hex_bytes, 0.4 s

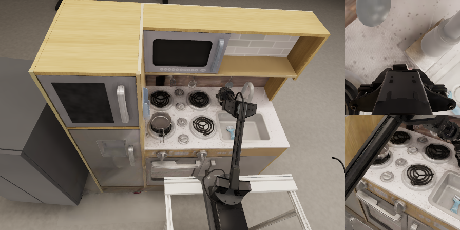R 336 848 704, 27 90 34, 79 0 -61, 30. Camera 940, 6 81 58, 100 -8 0

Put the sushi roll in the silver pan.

7FE7B36ED7FF7F3810FFF
